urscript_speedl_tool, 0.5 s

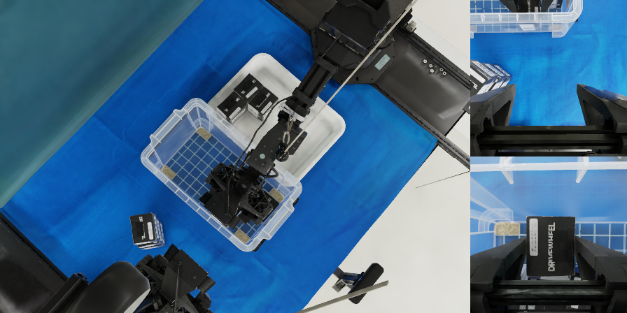R -18 1162 113, -33 86 -39, -76 0 65, 48. L -88 961 -28, 33 87 37, 75 0 -66, 69. Camera 1230, 0 98 20, 100 0 0

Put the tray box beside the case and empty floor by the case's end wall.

speedl(in_tool([-0.002, 0.000, 0.002, 0.00, 0.00, 0.00]), a=5) # right
rq_move(100) # right
speedl(in_tool([0.000, 0.000, 0.000, 0.00, 0.00, 0.00]), a=5) # left
rq_move(0) # left
